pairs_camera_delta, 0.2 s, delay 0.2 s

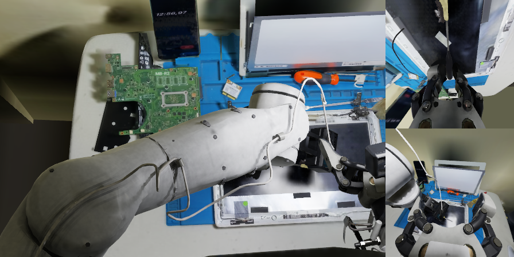R 243 -1 861, -22 -86 45, 98 -21 7, 120. L 106 50 1053, -1 22 97, -18 96 -22, 14. Camera 1057, 0 -22 -98

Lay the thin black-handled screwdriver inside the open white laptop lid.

L: position x=+0 y=+0 z=+0 rotation rx=-0.1 ry=+0.1 rz=+0.1 grip=+35
